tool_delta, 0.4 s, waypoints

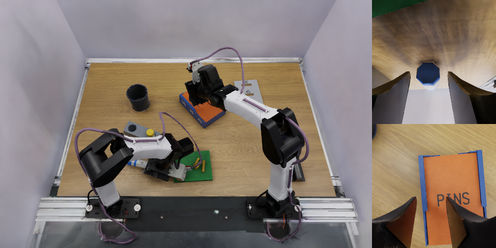R 29 850 612, -44 64 63, 83 2 55, 43. L -163 959 340, -33 94 8, -25 -1 -97, 54. Camera 979, -1 87 49, 100 1 0

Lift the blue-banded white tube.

R500500500500500500501 L498500505500500499497
